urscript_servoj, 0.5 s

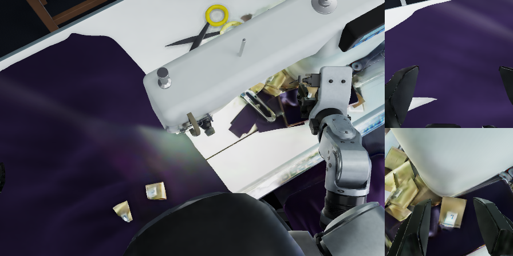R joints -1 1 -34 -35 9 61 5, 217 -323 53, 68 -39 -62, -50 -86 0, 43. L joints -29 46 20 7 -10 51 -49, 347 294 107, 74 -28 -61, -33 -94 4, 82. Camera 108 4 723, 21 -11 -97, -47 -88 0
servoj([-0.0189, 0.0178, -0.6017, -0.6096, 0.1505, 1.0722, 0.0790]) # right
rq_move(121) # right
servoj([-0.5072, 0.8097, 0.3467, 0.1264, -0.1705, 0.8897, -0.8624]) # left
rq_move(0) # left

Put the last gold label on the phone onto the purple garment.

servoj([0.0262, 0.0350, -0.5595, -0.4135, 0.1256, 0.8225, 0.1078]) # right
rq_move(106) # right
